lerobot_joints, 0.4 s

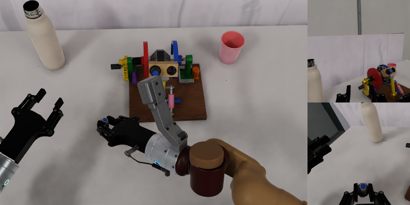R joints 43 21 -65 -91 72 19 -15, 511 127 125, 58 73 -37, 61 -69 -39, 19. L joints -20 67 49 -94 -61 -32 -7, 536 231 197, 85 -53 9, -52 -85 -9, 36. Camera 172 42 774, 51 -3 -86, -6 -100 0
{"right_j1.pos": 43.5, "right_j2.pos": 21.0, "right_j3.pos": -64.7, "right_j4.pos": -90.6, "right_j5.pos": 71.6, "right_j6.pos": 18.8, "right_j7.pos": -15.0, "right_grip.pos": 27, "left_j1.pos": -19.8, "left_j2.pos": 67.4, "left_j3.pos": 49.2, "left_j4.pos": -94.5, "left_j5.pos": -60.8, "left_j6.pos": -31.8, "left_j7.pos": -6.7, "left_grip.pos": 52}

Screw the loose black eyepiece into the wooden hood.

{"right_j1.pos": 44.3, "right_j2.pos": 24.5, "right_j3.pos": -55.9, "right_j4.pos": -88.5, "right_j5.pos": 80.5, "right_j6.pos": 23.7, "right_j7.pos": -4.6, "right_grip.pos": 0, "left_j1.pos": -20.1, "left_j2.pos": 65.8, "left_j3.pos": 49.3, "left_j4.pos": -94.6, "left_j5.pos": -59.2, "left_j6.pos": -31.9, "left_j7.pos": -6.3, "left_grip.pos": 46}
